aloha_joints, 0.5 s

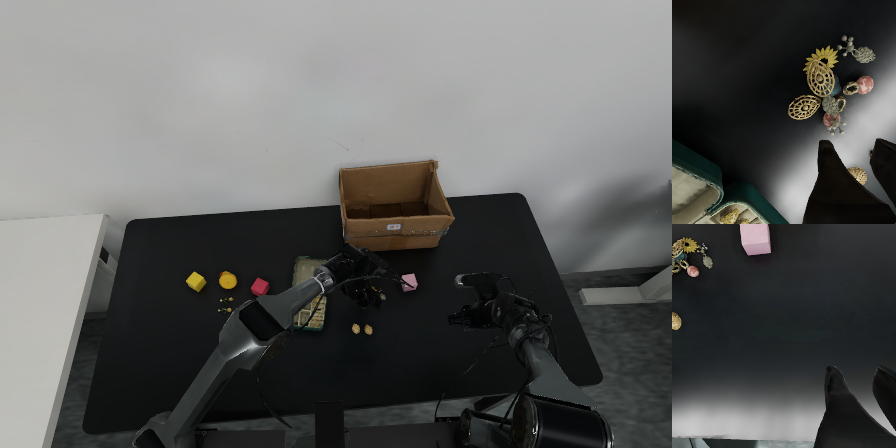R joints -15 74 -33 11 36 -26, 240 -340 150, 30 2 -96, 5 -100 0, 26. L joints -45 145 -120 -6 63 1, 338 -99 53, 0 -14 -99, -71 -70 10, 30. Camera -80 -5 1050, 55 -4 -83, -5 -100 1
[-0.787, 2.525, -2.091, -0.108, 1.097, 0.011, 0.30, -0.269, 1.295, -0.573, 0.188, 0.630, -0.461, 0.26]

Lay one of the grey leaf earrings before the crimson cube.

[-0.786, 2.570, -2.128, -0.108, 1.090, 0.013, 0.31, -0.269, 1.295, -0.573, 0.188, 0.630, -0.461, 0.25]
